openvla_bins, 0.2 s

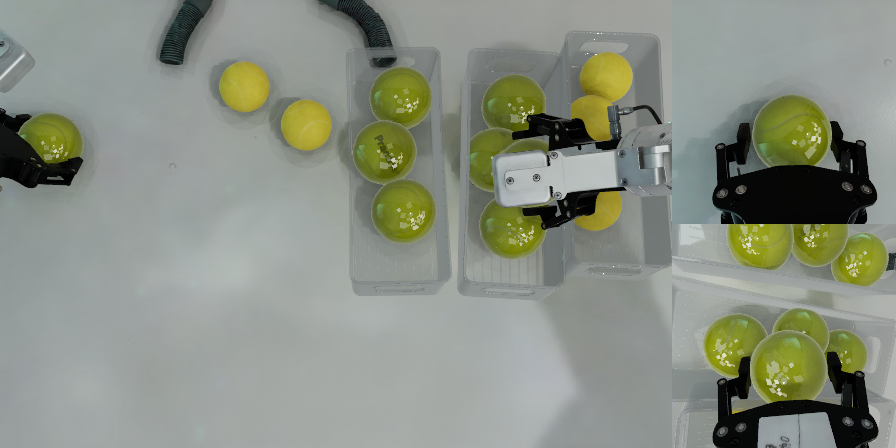R 193 -50 817, -43 1 90, -15 -99 -6, 67. L -310 -84 893, 37 -20 91, 77 61 -18, 70. Camera 867, -1 -28 -96

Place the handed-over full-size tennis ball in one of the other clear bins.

132 127 117 128 127 128 255 128 128 127 129 128 129 176
